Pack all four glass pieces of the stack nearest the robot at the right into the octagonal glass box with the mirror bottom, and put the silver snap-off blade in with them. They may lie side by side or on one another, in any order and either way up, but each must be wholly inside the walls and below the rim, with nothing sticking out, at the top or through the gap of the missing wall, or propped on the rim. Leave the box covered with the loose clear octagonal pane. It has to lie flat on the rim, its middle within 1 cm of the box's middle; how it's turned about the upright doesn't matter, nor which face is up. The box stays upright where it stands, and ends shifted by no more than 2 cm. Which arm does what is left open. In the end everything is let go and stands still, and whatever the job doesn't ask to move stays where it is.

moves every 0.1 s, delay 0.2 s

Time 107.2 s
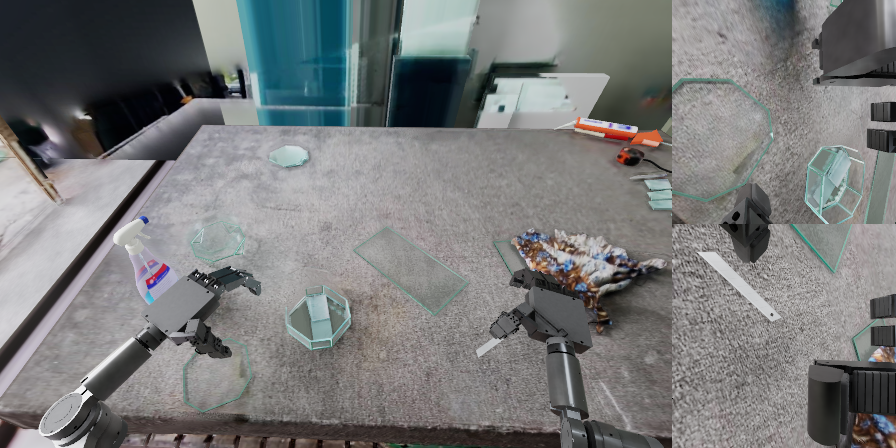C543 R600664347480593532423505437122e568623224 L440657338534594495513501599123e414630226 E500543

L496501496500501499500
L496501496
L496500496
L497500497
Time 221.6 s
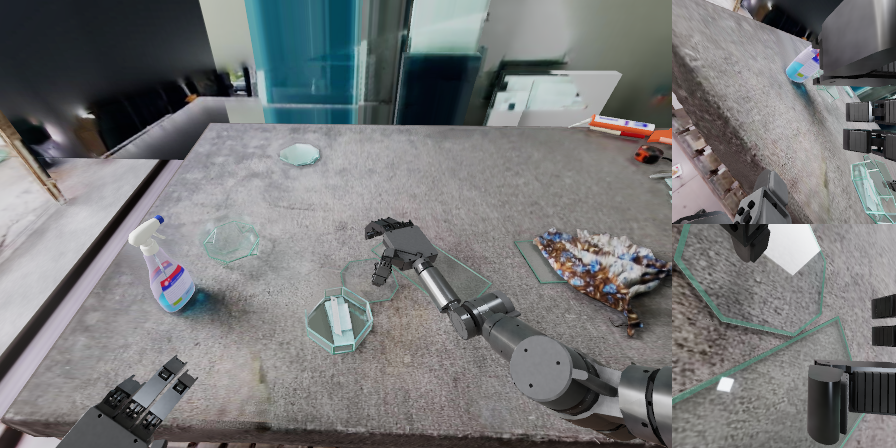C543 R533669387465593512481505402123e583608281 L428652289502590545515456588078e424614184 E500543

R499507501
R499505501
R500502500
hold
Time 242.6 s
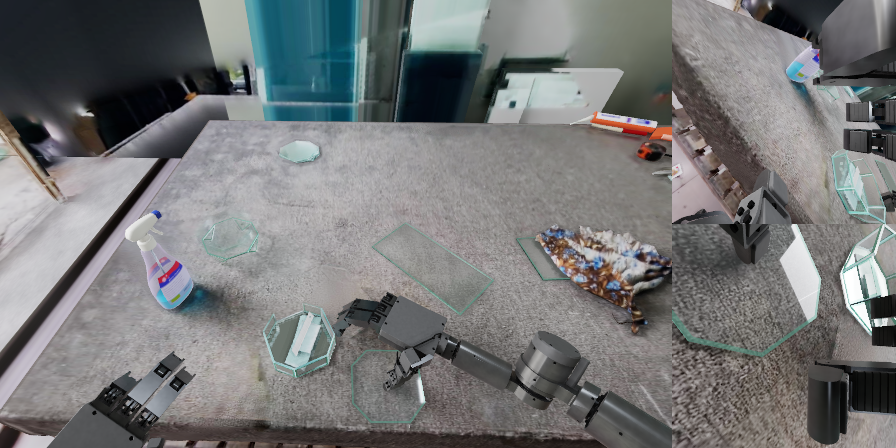C543 R521665326463592486547505412121e623627255 L428647292501590545514456589079e425610186 E500543

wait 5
R501487499
R502473497
R493473497503501498491
R482479497505502496491
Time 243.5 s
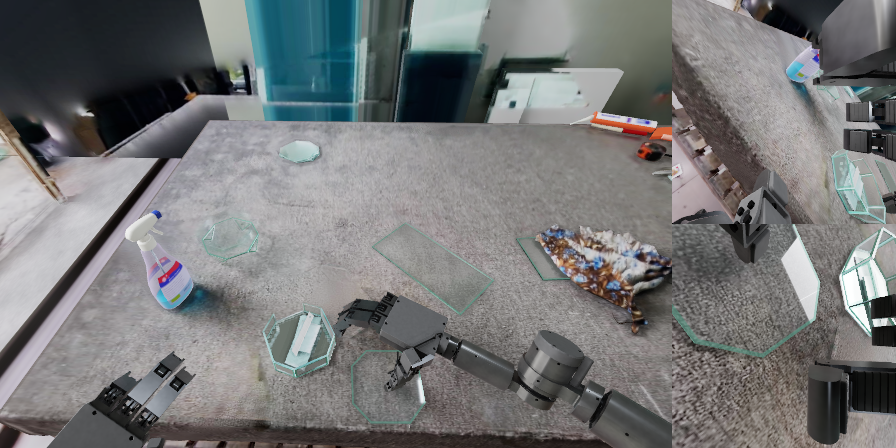C543 R521662325464592486547505412122e626626256 L428647292501590545514456589079e425610186 E500543

R481488498505501496482
R485496500504501497482
R487499500503501498507
R486498499503501498500
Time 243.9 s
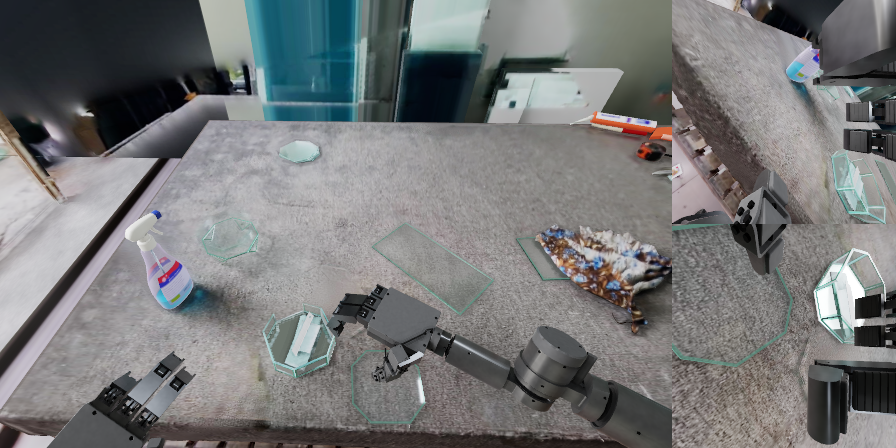C543 R515654324468595492546508412089e628624261 L428647292501590545514456589079e425610186 E500543

R486499499504501497500
R486499499503501497500
R485498499503501498500
R489499500503501499500
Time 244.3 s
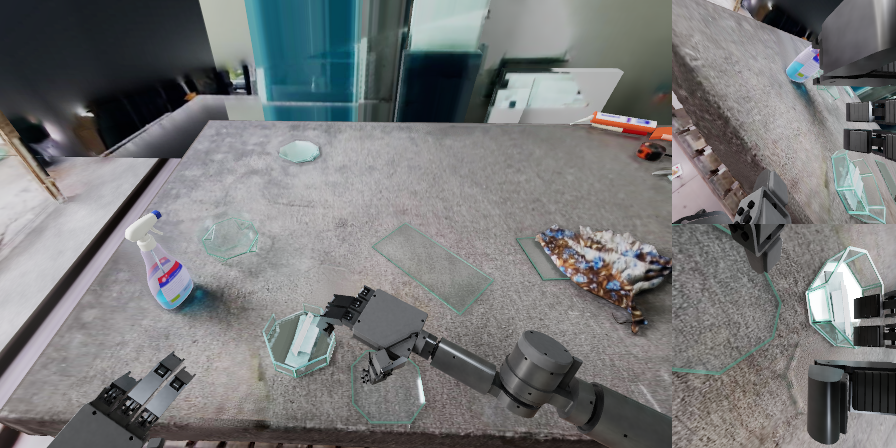C543 R509654324472596497545511412090e624625262 L428647292501590545514456589079e425610186 E500543

R489499499503501498480
R487499499503501497480
R486499499503501498508
R486499500503502498500e483505496
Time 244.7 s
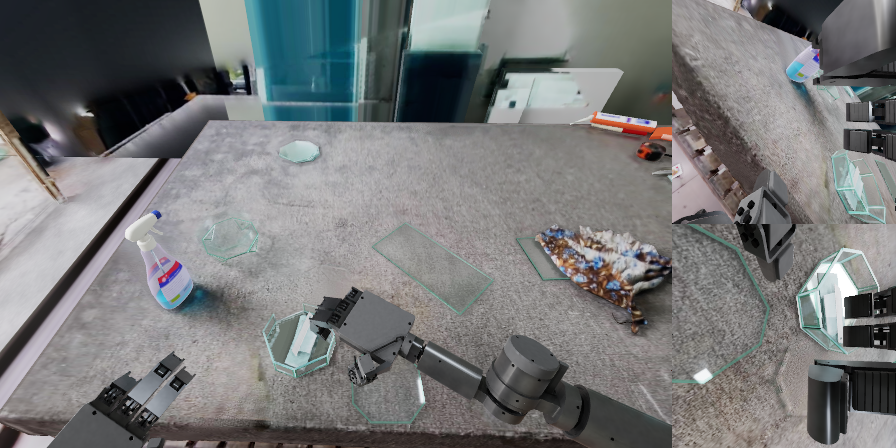C543 R503653323476597503545514412068e619626263 L428647292501590545514456589079e425610186 E500543

R485499499503501497500
R484499498502501498500
R486499499503501498500e483505495
R487499499503501498500
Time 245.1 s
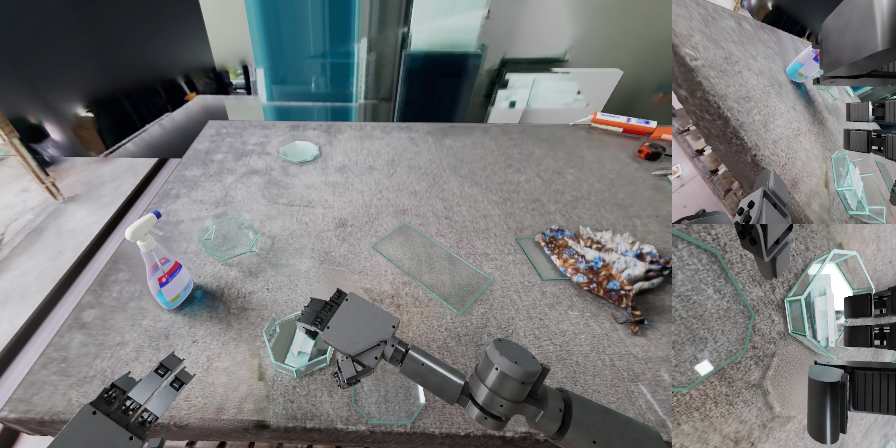C543 R498652323479598508544516412069e613627263 L428647292501590545514456589079e425610186 E500543

R488499498501501499480
R489499499502501499480
R490499500502501498509
R491500499502501498500
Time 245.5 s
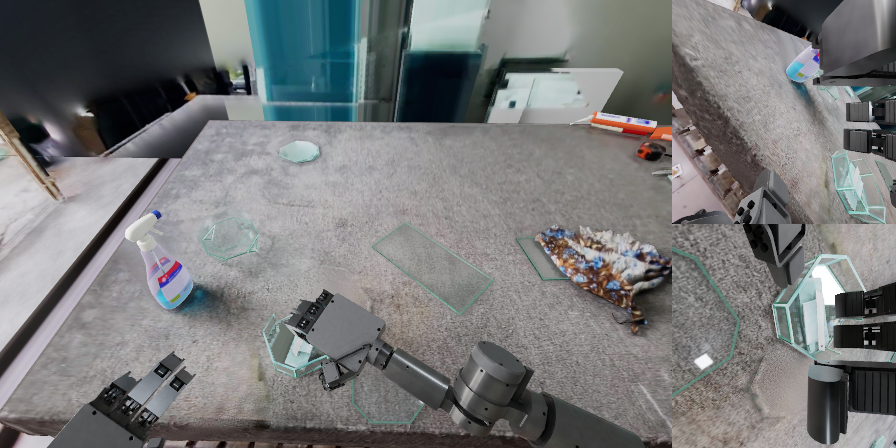C543 R493652323482598512543519412045e607628262 L428647292501590545514456589079e425610186 E500543

R493500500e488504491
R493500499502500499500e488504490
R492499497
R493499499501500499500
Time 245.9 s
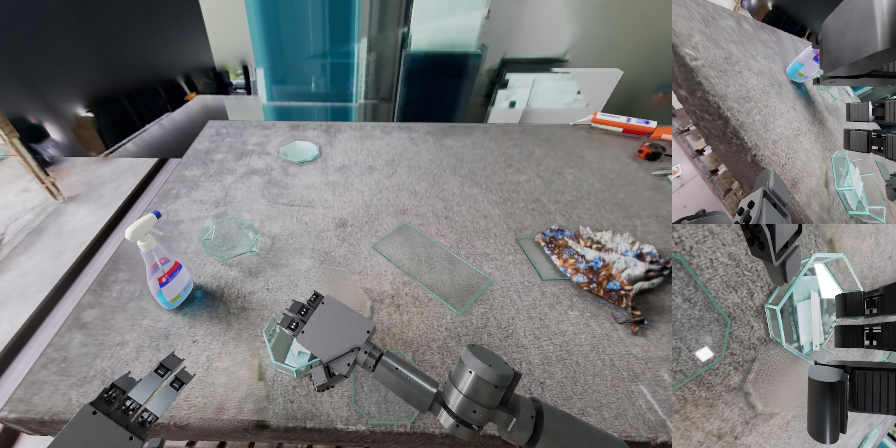C543 R490652323486598516542521412047e602629260 L428647292501590545514456589079e425610186 E500543

R495500500
R495500499501501500500
R496500500e491503492
R496500499501500499500
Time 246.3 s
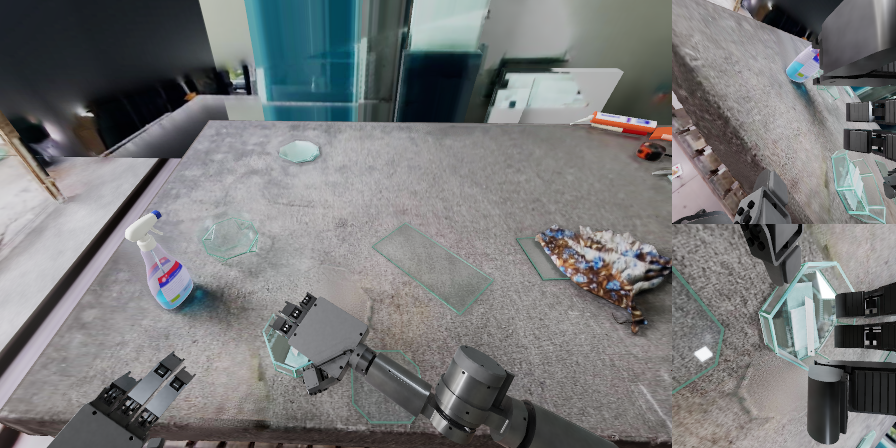C543 R487651322486598517542522412047e600629259 L428647292501590545514456589079e425610186 E500543

R496500499
R496500500
R497501500e493502493
R497500500501501499500e493502492
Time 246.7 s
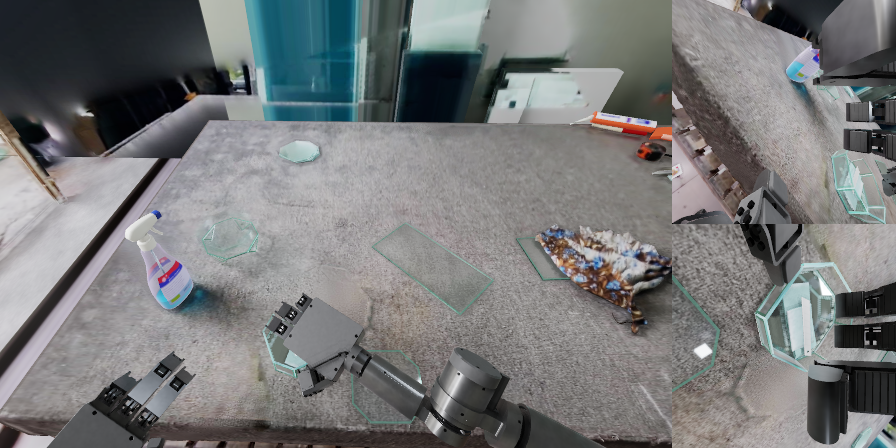C543 R486651322487597519542523412047e597629257 L428647292501590545514456589079e425610186 E500543

R496500497
R498500500
R498501500
R497500500
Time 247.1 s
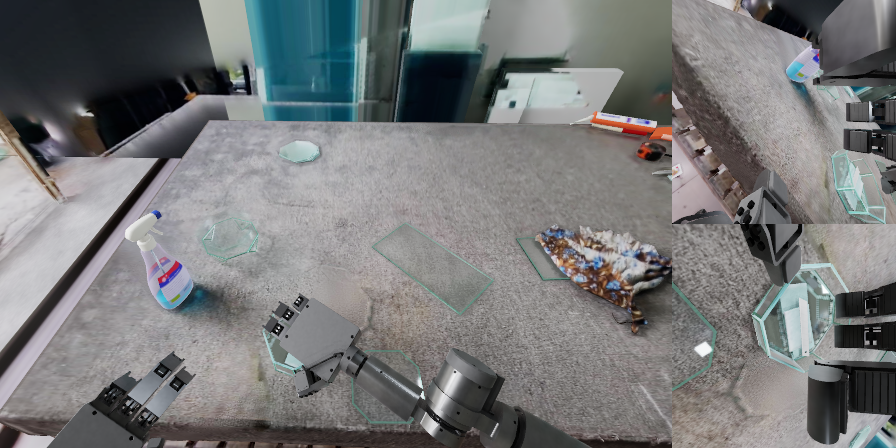C543 R485651322488597520542523412048e595629255 L428647292501590545514456589079e425610186 E500543

R497500500501500500500
R497500500
R498500500501500499500
R498500500
